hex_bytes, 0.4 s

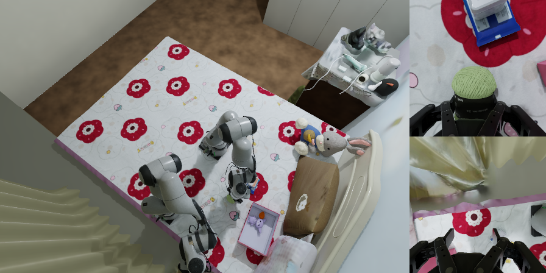R -37 1454 -136, 0 100 -1, -71 0 70, 82. L 218 1696 253, -1 100 1, 63 2 -78, 69. Camera 1729, 0 91 41, 100 0 0

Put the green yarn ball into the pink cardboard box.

8008008008008008001627FC8027FD800800800AF0
